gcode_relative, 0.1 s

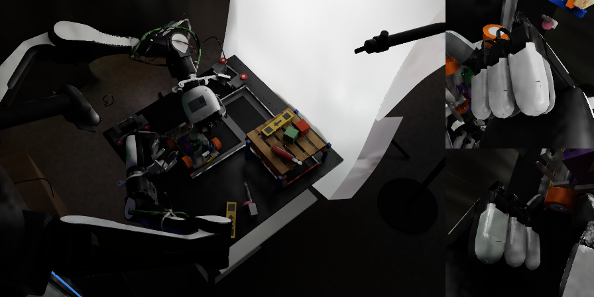R 343 64 28, 72 9 -69, -8 -97 -21, 32, tips 36 100 70, 38 43 76, 23 74 6, 39 72 -7, 54 70 -20. L 478 51 29, -19 6 -98, -34 -94 1, 0, tips 37 -87 69, 35 -60 71, 19 -74 13, 34 -73 -1, 48 -73 -14. Camera 27 -540 1142, 33 39 -86, 76 -65 0

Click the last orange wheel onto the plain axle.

T1 G91 G1 X1.9 Y0.0 Z0.3 A0.0 B0.0 C0.0 S8.6
T2 G91 G1 X-1.0 Y1.5 Z-0.9 A0.5 B-0.1 C0.3 S0.0
